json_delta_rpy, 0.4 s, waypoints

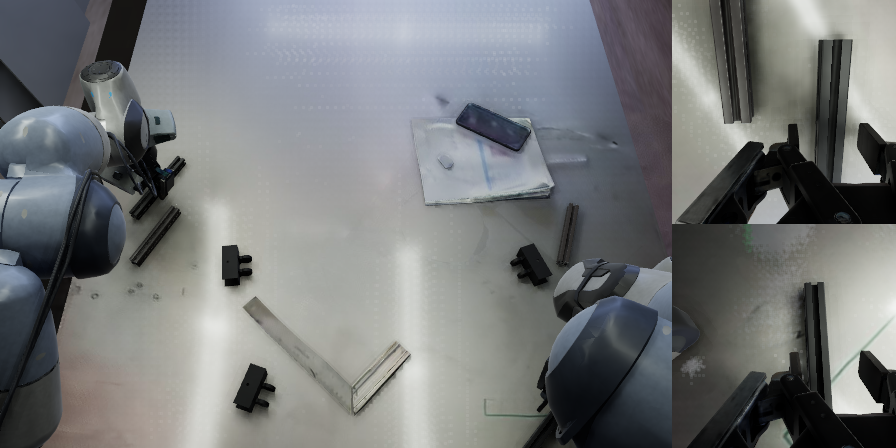R 220 -435 64, -38 33 -87, 65 76 0, 49. L 666 359 23, -2 -1 -100, 42 91 -1, 50. Camera -59 -81 1105, 52 3 -85, 6 -100 0

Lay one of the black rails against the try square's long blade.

{"right": {"position": {"x": 0.0, "y": 0.3, "z": 0.0}, "rotation": {"roll": 0.0, "pitch": 0.0, "yaw": -0.1}, "grip": 0.57}, "left": {"position": {"x": 2.9, "y": 0.8, "z": -6.2}, "rotation": {"roll": 0.3, "pitch": -1.0, "yaw": -0.1}}}
